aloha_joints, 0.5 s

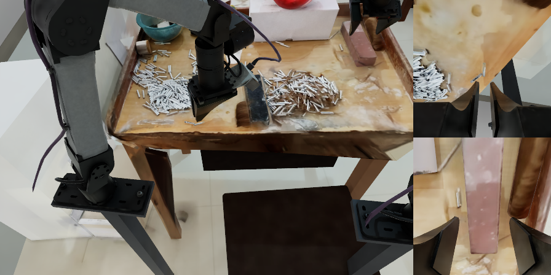R joints 1 138 125 -50 -2 -4, 547 -295 67, 46 5 -89, 9 -100 -1, 67. L joints -42 105 69 -56 0 19, 218 129 36, -2 2 -100, -88 -48 1, 14. Camera -253 2 559, 60 15 -79, 14 -99 -8
[-0.735, 1.832, 1.209, -0.969, -0.003, 0.333, 0.17, 0.019, 2.407, 2.176, -0.866, -0.036, -0.064, 0.77]

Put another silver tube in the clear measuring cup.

[-0.737, 1.864, 1.188, -0.905, 0.000, 0.328, 0.19, 0.019, 2.407, 2.176, -0.866, -0.036, -0.064, 0.78]
